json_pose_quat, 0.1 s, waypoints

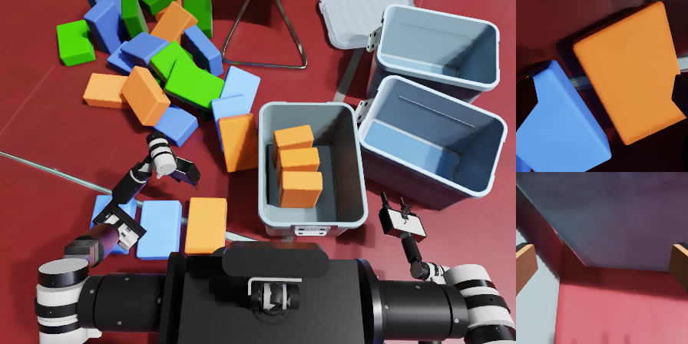R 404 -456 196, 93 3 -36, -10 -93 -35, 74. L 426 291 236, -5 -14 -99, -39 -91 15, 74. Camera -44 30 1406, 41 1 -91, 3 -100 0
{"right": {"position": [0.404, -0.456, 0.196], "rotation": [0.118, -0.811, 0.144, -0.554], "gripper": 0.074}, "left": {"position": [0.426, 0.291, 0.236], "rotation": [0.072, 0.977, -0.203, -0.012], "gripper": 0.074}}

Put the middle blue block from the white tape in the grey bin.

{"left": {"position": [0.419, 0.385, 0.180], "rotation": [0.032, 0.995, -0.068, -0.069]}}
